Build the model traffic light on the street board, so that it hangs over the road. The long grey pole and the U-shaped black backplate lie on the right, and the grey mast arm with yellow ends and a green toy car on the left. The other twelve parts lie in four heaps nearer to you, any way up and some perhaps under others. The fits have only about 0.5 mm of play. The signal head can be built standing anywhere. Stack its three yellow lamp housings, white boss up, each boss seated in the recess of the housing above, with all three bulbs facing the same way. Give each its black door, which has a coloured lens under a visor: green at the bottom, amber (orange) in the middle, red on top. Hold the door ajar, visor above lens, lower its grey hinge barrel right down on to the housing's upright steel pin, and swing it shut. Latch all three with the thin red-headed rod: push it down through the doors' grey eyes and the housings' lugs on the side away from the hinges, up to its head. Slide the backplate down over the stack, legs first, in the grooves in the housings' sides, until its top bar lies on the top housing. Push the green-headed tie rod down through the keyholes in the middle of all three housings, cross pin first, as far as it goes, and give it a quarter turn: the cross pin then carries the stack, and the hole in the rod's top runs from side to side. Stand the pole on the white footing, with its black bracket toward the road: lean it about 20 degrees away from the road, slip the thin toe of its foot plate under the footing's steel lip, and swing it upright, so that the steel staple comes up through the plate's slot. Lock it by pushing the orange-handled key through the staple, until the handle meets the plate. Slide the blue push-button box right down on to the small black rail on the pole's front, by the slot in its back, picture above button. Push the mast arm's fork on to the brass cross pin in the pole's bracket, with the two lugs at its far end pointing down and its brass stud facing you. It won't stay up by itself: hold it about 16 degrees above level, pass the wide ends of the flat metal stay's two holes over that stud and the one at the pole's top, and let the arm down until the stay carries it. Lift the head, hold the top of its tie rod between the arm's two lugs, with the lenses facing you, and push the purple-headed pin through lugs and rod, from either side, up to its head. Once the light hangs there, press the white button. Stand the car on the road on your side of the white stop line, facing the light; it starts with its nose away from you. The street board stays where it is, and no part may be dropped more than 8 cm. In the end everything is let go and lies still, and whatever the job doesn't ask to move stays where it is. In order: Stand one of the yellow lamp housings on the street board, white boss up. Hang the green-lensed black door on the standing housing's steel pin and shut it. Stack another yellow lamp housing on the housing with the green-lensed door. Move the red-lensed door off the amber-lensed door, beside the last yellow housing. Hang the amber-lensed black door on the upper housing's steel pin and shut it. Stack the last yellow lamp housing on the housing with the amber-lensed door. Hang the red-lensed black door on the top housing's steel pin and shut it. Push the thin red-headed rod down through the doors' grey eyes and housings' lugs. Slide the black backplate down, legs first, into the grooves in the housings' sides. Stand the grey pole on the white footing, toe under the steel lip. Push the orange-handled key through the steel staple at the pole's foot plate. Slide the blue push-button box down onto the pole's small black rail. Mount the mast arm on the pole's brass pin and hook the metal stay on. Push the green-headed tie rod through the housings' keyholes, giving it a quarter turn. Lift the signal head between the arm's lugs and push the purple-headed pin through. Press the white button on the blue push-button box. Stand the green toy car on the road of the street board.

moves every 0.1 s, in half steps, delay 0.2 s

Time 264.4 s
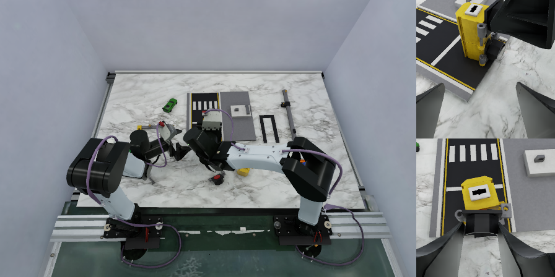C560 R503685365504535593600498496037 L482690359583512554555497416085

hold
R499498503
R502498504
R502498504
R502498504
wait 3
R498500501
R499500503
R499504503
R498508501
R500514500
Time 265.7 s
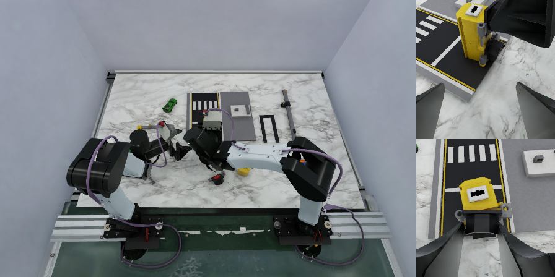C560 R503684366505535593600499495037 L482690359583512554555497416085

R501520497
R501522497
R503522496
R505524496496498495490
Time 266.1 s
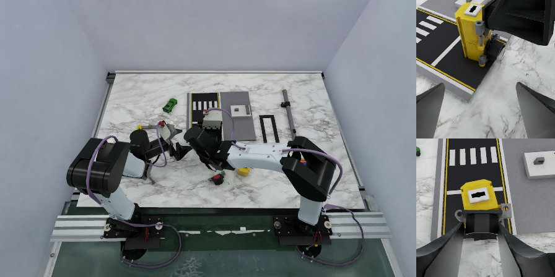C560 R503684366504534594600500495037 L482690359583512554555497416085

R506526495496498495490
R506526495495498494490
R506526495495498494490
R505524493496498495490
R504522494497498495490
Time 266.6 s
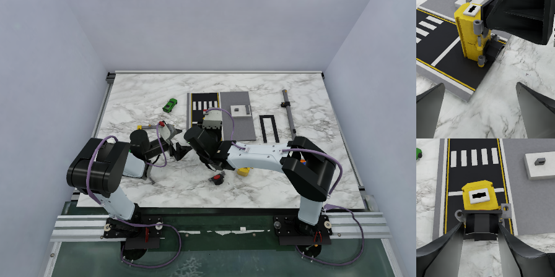C560 R503684366504534594600501495037 L482690359584512554554497416085

R503514496
R499506498
hold
hold
